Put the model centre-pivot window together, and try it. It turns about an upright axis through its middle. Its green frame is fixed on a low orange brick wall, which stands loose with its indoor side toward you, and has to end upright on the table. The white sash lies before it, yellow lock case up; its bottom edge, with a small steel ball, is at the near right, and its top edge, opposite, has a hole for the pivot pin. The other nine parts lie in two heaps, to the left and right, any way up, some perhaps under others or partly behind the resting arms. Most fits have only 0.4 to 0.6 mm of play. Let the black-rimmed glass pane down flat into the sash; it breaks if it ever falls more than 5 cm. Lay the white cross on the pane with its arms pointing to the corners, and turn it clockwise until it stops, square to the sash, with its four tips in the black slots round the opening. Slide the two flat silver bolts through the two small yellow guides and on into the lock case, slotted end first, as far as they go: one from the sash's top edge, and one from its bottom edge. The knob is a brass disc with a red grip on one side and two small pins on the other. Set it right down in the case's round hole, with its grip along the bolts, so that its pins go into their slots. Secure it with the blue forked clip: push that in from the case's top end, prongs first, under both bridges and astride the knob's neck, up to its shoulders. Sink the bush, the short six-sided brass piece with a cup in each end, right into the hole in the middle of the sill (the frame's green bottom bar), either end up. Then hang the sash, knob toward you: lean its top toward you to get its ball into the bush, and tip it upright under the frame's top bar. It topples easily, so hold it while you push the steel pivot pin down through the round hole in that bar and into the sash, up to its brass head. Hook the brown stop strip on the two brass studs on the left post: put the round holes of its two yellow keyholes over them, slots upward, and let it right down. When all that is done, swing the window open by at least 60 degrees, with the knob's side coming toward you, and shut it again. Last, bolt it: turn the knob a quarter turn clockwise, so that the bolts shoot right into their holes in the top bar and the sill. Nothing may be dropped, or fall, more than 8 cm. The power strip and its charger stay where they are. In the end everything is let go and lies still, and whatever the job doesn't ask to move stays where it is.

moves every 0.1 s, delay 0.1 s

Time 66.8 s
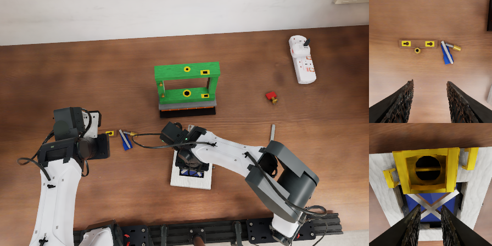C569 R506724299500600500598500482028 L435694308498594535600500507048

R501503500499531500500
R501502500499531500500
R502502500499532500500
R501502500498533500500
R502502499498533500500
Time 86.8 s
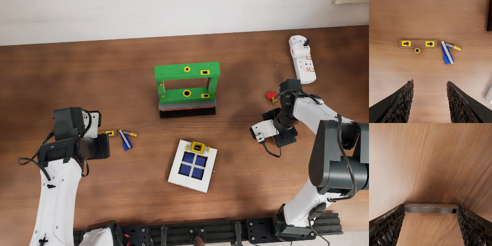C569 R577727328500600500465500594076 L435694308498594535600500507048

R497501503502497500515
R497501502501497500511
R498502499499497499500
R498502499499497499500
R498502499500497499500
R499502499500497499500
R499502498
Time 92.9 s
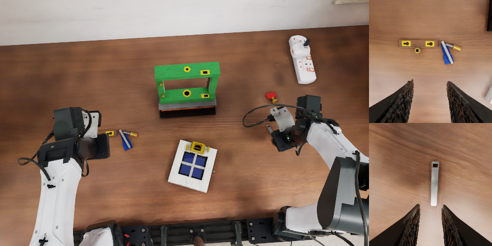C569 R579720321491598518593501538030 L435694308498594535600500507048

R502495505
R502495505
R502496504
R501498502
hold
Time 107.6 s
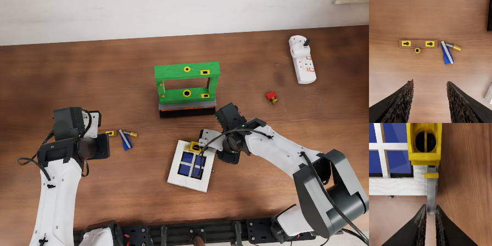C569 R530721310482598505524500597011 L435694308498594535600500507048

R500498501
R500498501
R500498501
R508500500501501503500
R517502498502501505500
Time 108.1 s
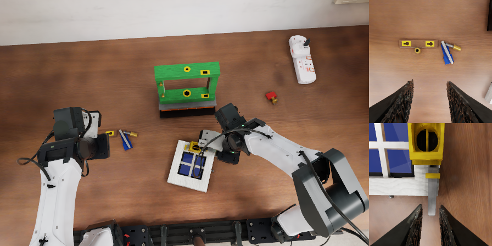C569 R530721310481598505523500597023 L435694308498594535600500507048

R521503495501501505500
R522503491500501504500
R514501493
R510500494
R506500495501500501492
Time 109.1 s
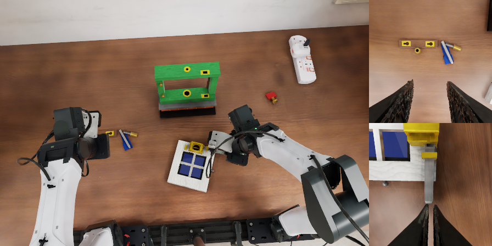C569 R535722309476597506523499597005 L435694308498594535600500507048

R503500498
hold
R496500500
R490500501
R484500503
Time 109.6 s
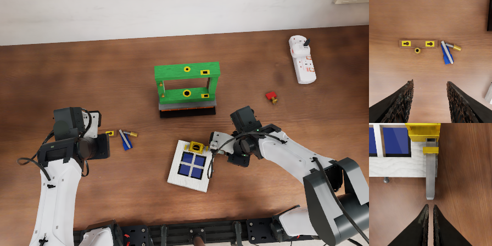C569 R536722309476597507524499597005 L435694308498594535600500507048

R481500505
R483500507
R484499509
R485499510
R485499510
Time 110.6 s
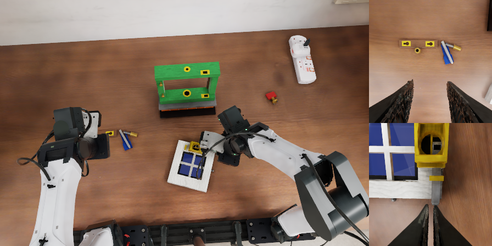C569 R528722309475597505523501597005 L435694308498594535600500507048

R494500509
R494501508
R495501508
R495501508
R497500506
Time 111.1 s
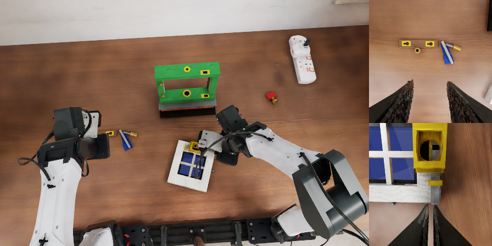C569 R527722309475597506524501597005 L435694308498594535600500507048

R498500504
R499501502
R499501501
hold
hold
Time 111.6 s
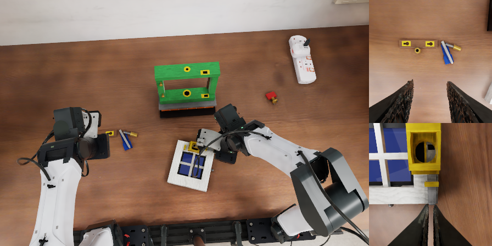C569 R527722311476597507524499597005 L435694308498594535600500507048

R506488499 L504507502495506502540
R512476498500500501500 L508513504489511505540
R524476498500508501500 L510516507486517507522
R533478502502516501500 L510511512487520509500
R536482504501522501500 L508506514489521510500
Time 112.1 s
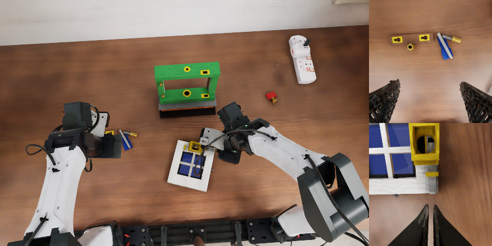C569 R530718311477597507528500596005 L438700308499597523600502496090

R538486502499524500500 L507506515490521510500
R537484506500525501500 L506506514490521509500
R535479512503526502500 L506506514490521509500
R525482508503519501500 L504503511494516507500
R525483507502519501500 L504502511494516507500
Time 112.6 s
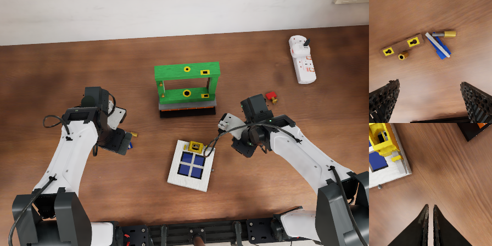C569 R542711316479596516555498583005 L442704312494600508595508470090

R528482508502521501500 L505502512493518507500
R534480512503525502500 L508504516491521507500
R535478513503527502500 L508505515491522507500
R535478512503527502500 L508505515491522507500
R535479511503527501500 L508504515491522507500
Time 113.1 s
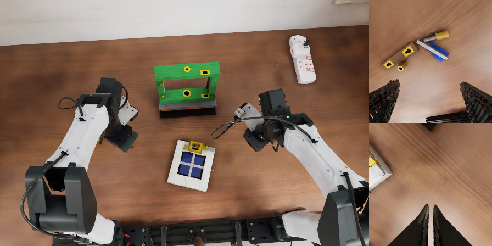C569 R553707321483596522577499564005 L445706316489599498585509448090

R536478511503527501500 L508506515490522507500
R536477511504527501500 L507507514489523507500
R536476511504528502500 L507509513489523507500
R534478509504526502500 L507509513489522507500
R526481506503520501500 L505507510492517505500
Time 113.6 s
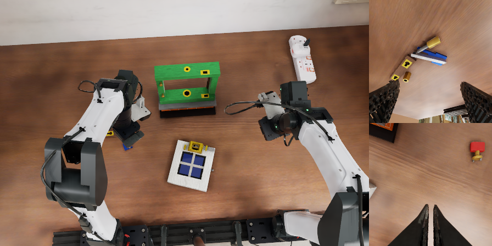C569 R565701327489595529594500535005 L448709320480597487568504426090

R523484503503517501500 L502509509495513504500
R521485502503515501500 L500509506496510503500
R521486501502514500500 L501511506497508503500
R518486501502512500500 L502511506497507503500
R516488500502511500500 L503509506498506502500
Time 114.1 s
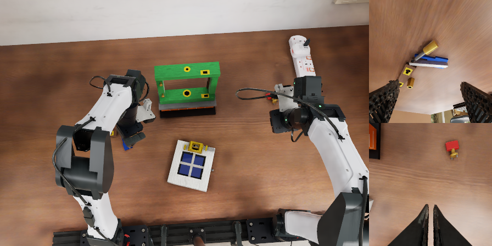C569 R572697330494594533599501517005 L448713322475595482557500418090

R513491498501508500500 L502506506499505502500
R510493497501506500500 L501506506500504501500
R508494496501504499500 L500507505501503501500
R508495496501503499500 L499509504
R507495496 L498511500
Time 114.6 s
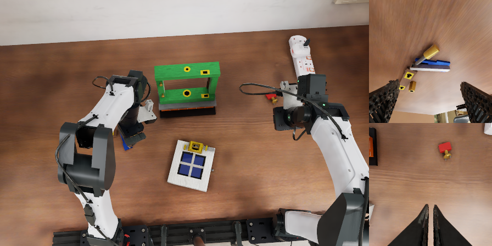C569 R574696331495594534599501510005 L449715323474595482554500416090

R507495496 L498510497498501502500
R505495496 L498509495496501502500
R503495497 L498509494496501502500
R502497498 L499508496497501502500
R501500498 L499507496498501502500
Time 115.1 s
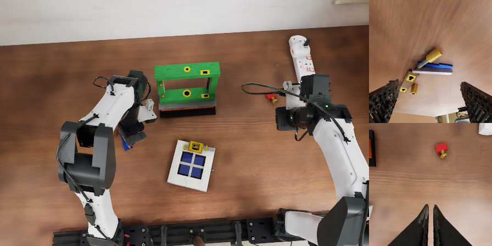C569 R576694330497593535600500508005 L449716324474595484554501416090

L499506496498501502500
L499506495497501501500
L499504497
R500502499 L500503498
R500502499 L500501500
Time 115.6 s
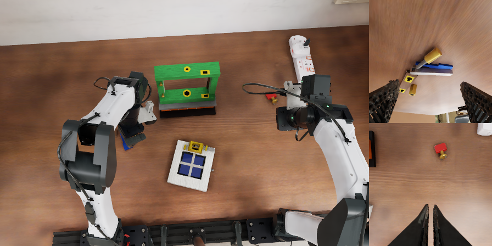C569 R576694330497593536600500508005 L448717323473594482554500416090

R500502499
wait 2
R500501499
R500501499 L499505499500500501500
L498510498500501501500
L498510497
L498509496
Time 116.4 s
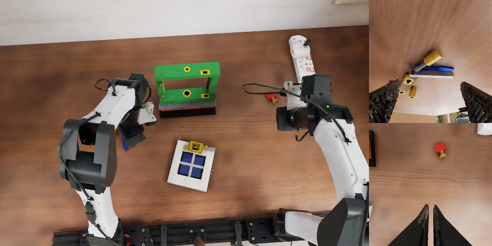C569 R576694330497593536600500508005 L448719323472594482553500415090

L498508498499501501500
L498508498
L498506498
L498506498
L498507498
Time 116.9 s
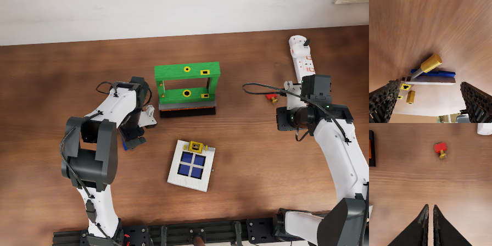C569 R576694330497593536600500508005 L447723322471594482552499415090

L498507498
L498505497
L499502498
hold
hold
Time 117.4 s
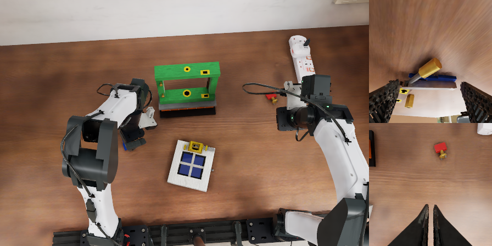C569 R576694330497593535600500508005 L447725322471594482551499414090

L500500500499500500492
L500500500499500500492
L500500501500500500484
L500499501501500500484
L500499502501500500484
L500498501500500500484
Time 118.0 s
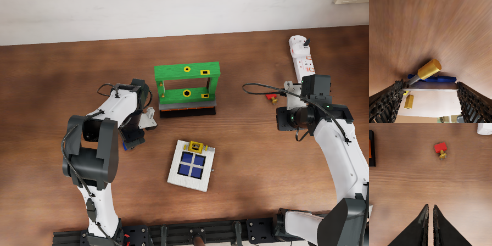C569 R576694330497593535600500508005 L447725321471594481551499414077

L500498501500500500492
L500499502501500500492
L500499502501500500492
L500499502
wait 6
L501481506503499500490
L502463511506499499490
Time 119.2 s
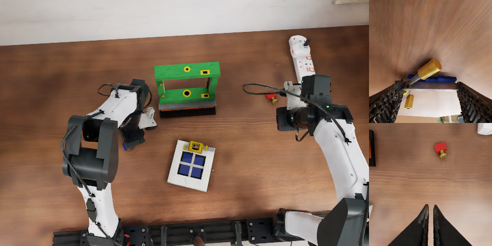C569 R576694330497593535600500508005 L447725321470594481551499414077

L500467503503499492490
L499476493500498484490
L497486486497497478490
L499491483496497474490
L503492483498499472490
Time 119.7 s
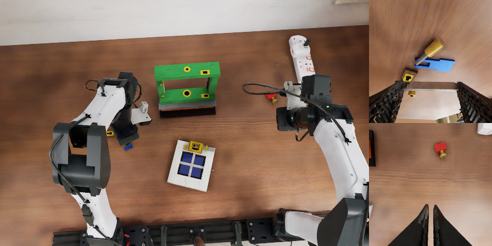C569 R576694330497593535600500508005 L444717321482596480553493416077

L506492484501500470490
L506492484504500470490
L507494484507500470490
L508495485509500471490
L508495485510500471490
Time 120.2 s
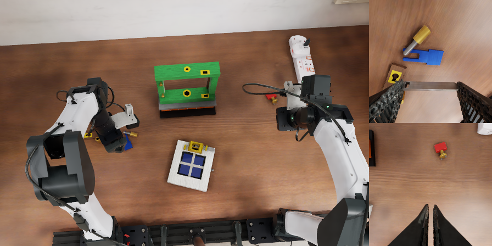C569 R576694330497593535600500508005 L442717316513598482552478417077

L508496486511500472490
L508497486512500472490
L509496487514500472490
L509495488516499473490
L509495490518499474490
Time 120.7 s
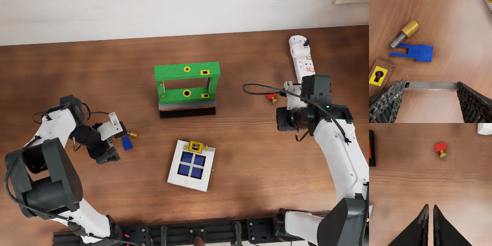C569 R576694330497593535600500508005 L440719310542591495548473416077

L509495491520498475490
L508495492522497477490
L508494493524497479490
L507494494526496481490
L507493494527495483490
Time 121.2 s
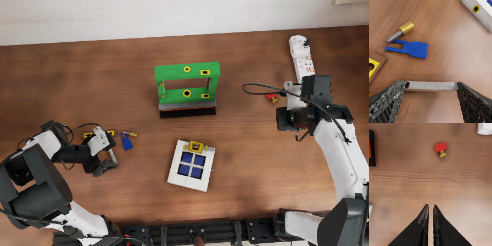C569 R576694330497593535600500508005 L439722306560579514547480414077

L506493494527494485490
L506493495526494486490
L506491498520496489490
L508494500513498491490
L509498500508499492490
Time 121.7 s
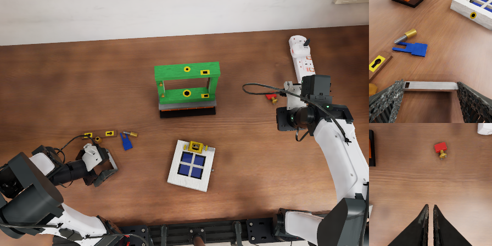C569 R576694330497593535600500508005 L438724303567563540551500414077

L508502499505498493490
L508503498503498493490
L508504497502498493490
L508503497502498493490
L508502496501498494490
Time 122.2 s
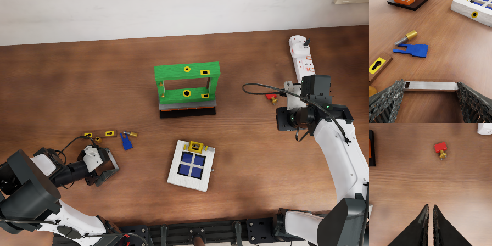C569 R576694330497593535600500508005 L438725304568560542551503414077

L507502495500499495490
L506502495500499495490
L506502495499499496490
L506502495499499496516
L506502495499499496516
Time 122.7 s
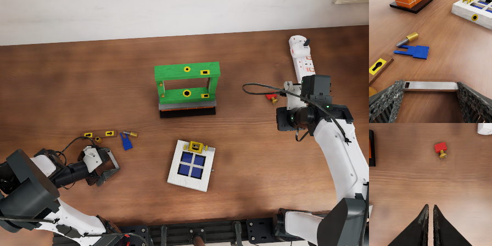C569 R576694330497593535600500508005 L438725304569557544552503415078

L506502495499499497511
L504502495
L502502496
L500501498
hold
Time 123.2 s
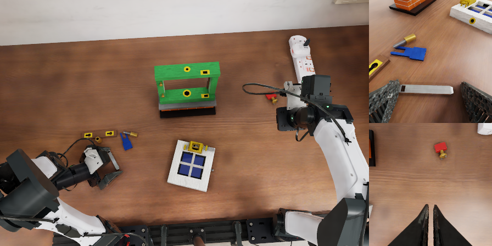C569 R576694330497593535600500508005 L440726303570555545553502415090

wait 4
L495486504501501502500
L491471509503501504500
L491471511498499504492
L490474517494496505492
L495481514486493502484
L498483511482491500484
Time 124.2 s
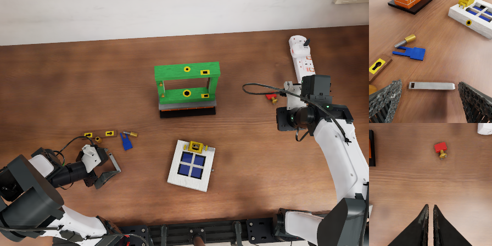C569 R576694330497593535600500508005 L439721302569561539553495415080

L497483511481489501484
L496483512481488501484
L498485510480487502484
L499487509480486502484
L501487507480485503484
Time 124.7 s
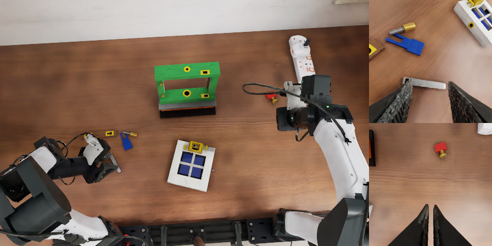C569 R576694330497593535600500508005 L440720300564572526561472426049

L500487507481484504485
L500487507481482505491
L500487507482482505500
L500486509483481507500
L499485512485481508500
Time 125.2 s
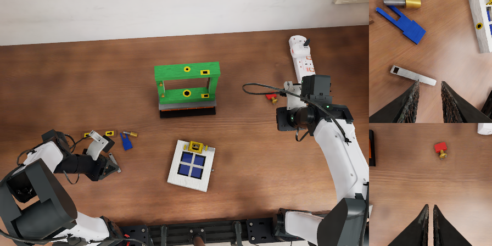C569 R576694330497593535600500508005 L441721297557582512574456449031

L498483513486480509500
L497482513487479510500
L498483513489478511500
L498483513490477512500
L498483512491476512500
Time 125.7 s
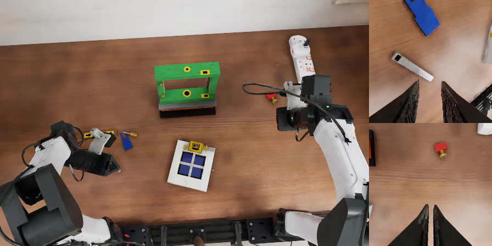C569 R576694330497593535600500508005 L442720296544590502587458476031

L498482512492476512500
L499482513494475513500
L499482513495475513500
L499482513496474513500
L499483512497474513500
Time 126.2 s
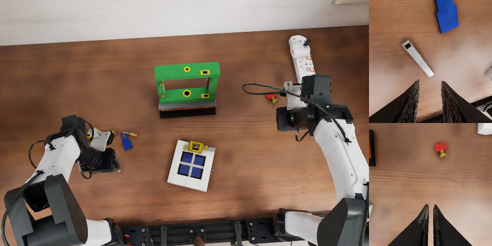C569 R576694330497593535600500508005 L442718295528596497596472504031

L499482512499474514500
L500482512501474514500
L500482512503473514500
L500484512504473513500
L500491510505476511500
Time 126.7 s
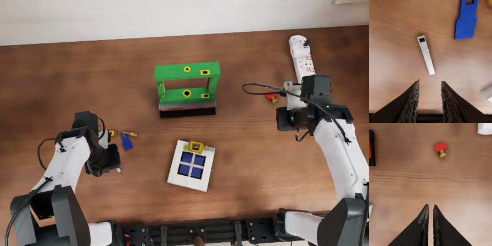C569 R576694330497593535600500508005 L442717296513599496595489529031

L501497508504480508500
L502501505504484506500
L503500504503488504500
L503500504503492502500
L503501505503495501500
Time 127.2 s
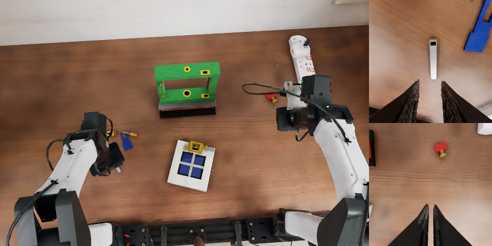C569 R576694330497593535600500508005 L441718296501600498587500549031

L504503505503497500500
L505503504502498499500
L506501503
L506499503
L506497504
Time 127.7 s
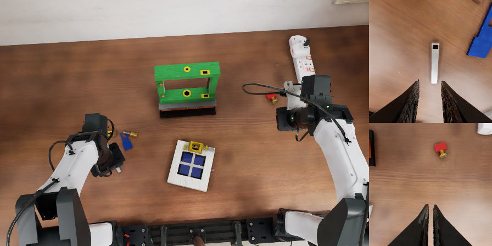C569 R576694330497593535600500508005 L441720297499600500586501551031

L506497504
L506497504
L504497504
L503497504
L503497504
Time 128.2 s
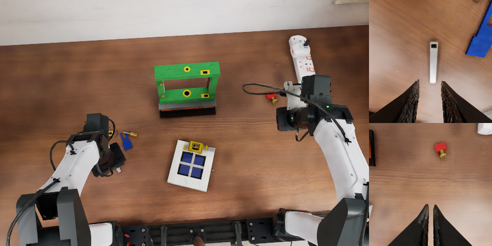C569 R576694330497593535600500508005 L441720297499600500585501552031

L502497504
L501497503
L501497503
L501497503
L500497503
L500497503
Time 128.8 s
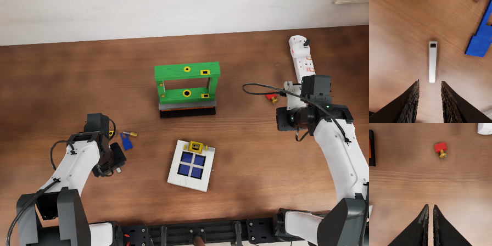C569 R576694330497593535600500508005 L442720297500600500585500552031

L500498503
L500498503
L499498503
L499498503
L500499502
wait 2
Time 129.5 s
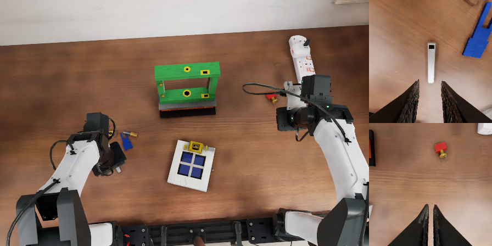C569 R576694330497593535600500508005 L442719298500600501585500552031

hold
L502499499502500500500
L504499498503499500500
L505503495
L505511488
L504519483495498500500
L503521482494498500500
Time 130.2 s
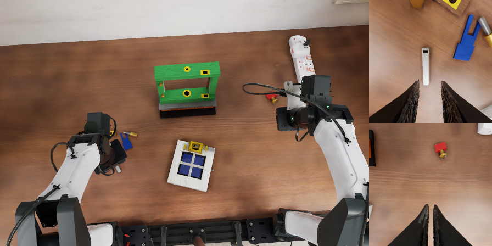C569 R576694330497594535600500508005 L443718300500600508585496552031

L502520484493499500500
L501521482492499500500
L501522482492499500500
L501522482493499500500
L500522483493499500500
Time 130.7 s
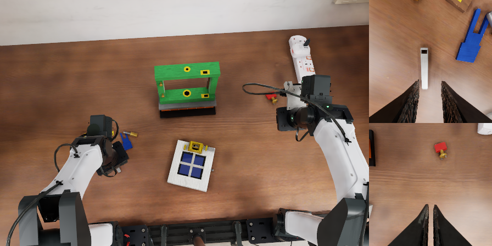C569 R576694330497594535600500508005 L443721300500600508585496553031

L500519482493499500500
L500516482493500500500
L500514482493500500500
L500513483493499500500
L500513483493500500500
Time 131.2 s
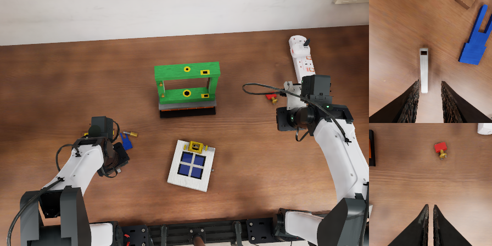C569 R576694330497594535600500508005 L443724300500600508585496553031

L500513483493500500500
L500510487495499500500
L500505493497500500500
L500502497
hold
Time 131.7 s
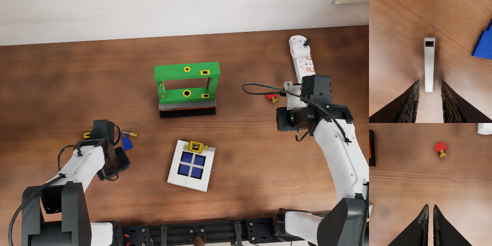C569 R576694330497594535600500508005 L444727296500600502585499553031

L500500499500500500492
L500500499500500500492
L500500499499500500484
L499500499499500501486
L499500499500500501489
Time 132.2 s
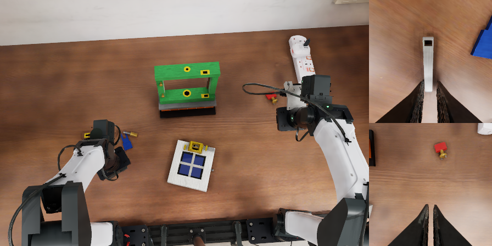C569 R576694330497594535600500508005 L444727296501600502585498553017

L498500500500500501492
L498500499499500501492
L498500499499500501495
L498500500500500501495
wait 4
L500481507503504502491
L502461514505508502491
L506463520506516501491
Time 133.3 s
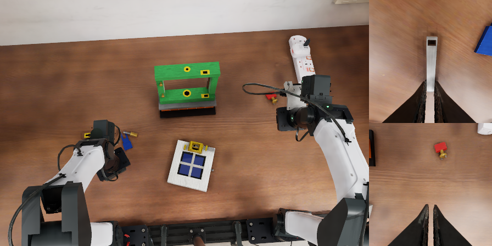C569 R576694330497594535600500508005 L444725294500600498585501552010

L510472531508522499491
L513485523505526499491
L515491517502527499491
L515492517502528499491
L515491519503528499491
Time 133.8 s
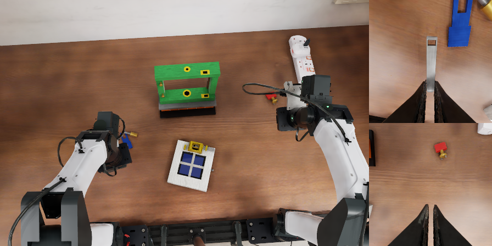C569 R576694330497594535600500508005 L446719299497600501596502529010

L515492518503529498491
L515493516502529498491
L515494514501529498491
L515494514501529498491
L516494514501529498491
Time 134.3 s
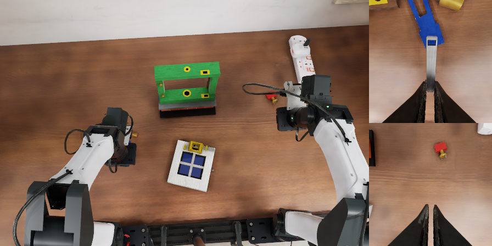C569 R576694330497594535600500508005 L450719301496600500600504495010

L516494514501529498491
L516493515501529498491
L516492517501529497491
L517492518502529497491
L517492519502529497491
